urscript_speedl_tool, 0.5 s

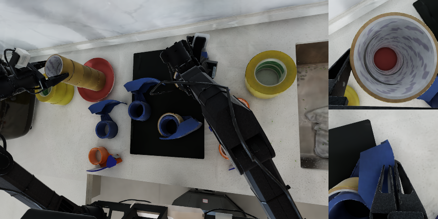R -89 651 237, 16 81 56, 96 1 -28, 3. L -592 507 221, 43 72 55, 82 -5 -57, 92. Camera 719, -34 93 11, 94 34 0

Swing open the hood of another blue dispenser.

speedl(in_tool([0.013, -0.001, -0.019, 0.01, 0.00, -0.01]), a=5) # right
rq_move(255) # right
speedl(in_tool([0.001, 0.000, -0.001, 0.01, 0.02, 0.01]), a=5) # left
rq_move(0) # left
